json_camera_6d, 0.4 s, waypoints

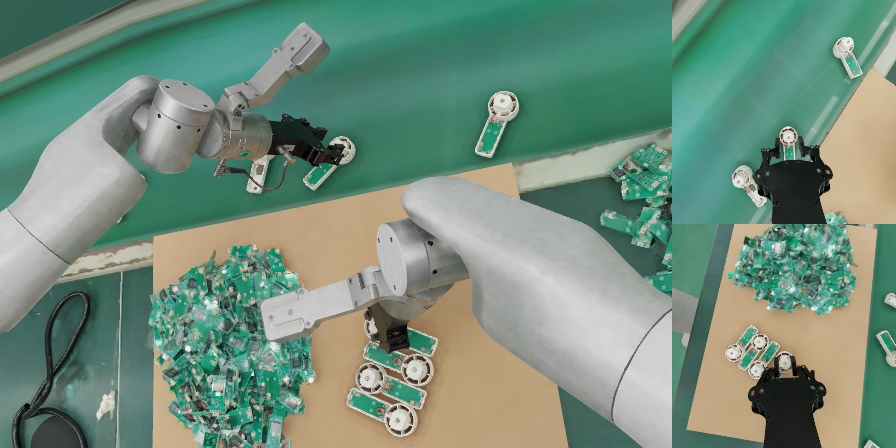R 51 124 653, -13 41 90, -28 -89 36, 22. L -15 -119 760, 61 -7 79, 63 65 -43, 34. Camera 707, -36 -26 -90
{"right": {"position": [0.051, 0.124, 0.653], "rotation": [-0.952, 0.205, -0.227, -0.278, -0.889, 0.364], "gripper": 0.022}, "left": {"position": [-0.015, -0.119, 0.760], "rotation": [0.477, -0.759, -0.443, 0.630, 0.647, -0.430], "gripper": 0.034}}

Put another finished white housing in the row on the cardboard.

{"right": {"position": [0.059, 0.128, 0.670], "rotation": [-0.951, 0.209, -0.228, -0.283, -0.887, 0.365], "gripper": 0.000}, "left": {"position": [-0.006, -0.119, 0.771], "rotation": [0.477, -0.759, -0.444, 0.629, 0.647, -0.430], "gripper": 0.034}}
